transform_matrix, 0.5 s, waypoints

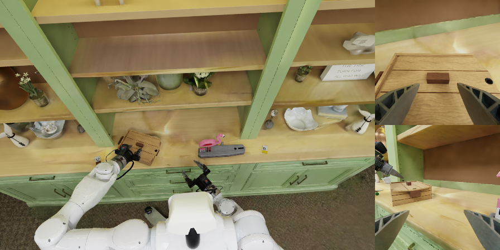R 401 -12 60, 82 57 0, 57 -82 0, 87. L 526 295 103, 76 -32 -57, -39 -92 0, 57. Camera -85 4 1265, 54 -2 -84, -7 -100 -2
right matrix: 0.000 0.572 0.820 0.401 0.005 -0.820 0.572 -0.012 1.000 0.004 -0.003 0.060; gripper: 0.087
left matrix: 0.524 -0.393 0.755 0.526 -0.225 -0.919 -0.323 0.295 0.821 -0.001 -0.570 0.103; gripper: 0.057

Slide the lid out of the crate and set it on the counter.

right matrix: -0.001 0.572 0.820 0.401 0.005 -0.820 0.572 -0.012 1.000 0.005 -0.002 0.060
left matrix: 0.526 -0.392 0.755 0.561 -0.226 -0.920 -0.320 0.281 0.820 -0.002 -0.572 0.077; gripper: 0.058
